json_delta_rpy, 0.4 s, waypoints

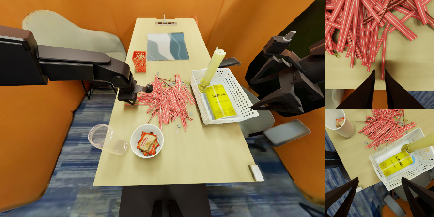R 400 -245 220, 15 34 -93, 91 -42 -1, 99. L 513 160 24, 2 0 -100, -100 0 -2, 21. Base. Camera 221 24 444, 51 -2 -86, -2 -100 1

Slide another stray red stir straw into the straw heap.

{"right": {"position": {"x": -0.1, "y": 0.0, "z": -0.3}, "rotation": {"roll": 0.0, "pitch": 0.1, "yaw": 0.0}, "grip": 1.00}, "left": {"position": {"x": 0.4, "y": -0.4, "z": -4.4}, "grip": 0.22}}
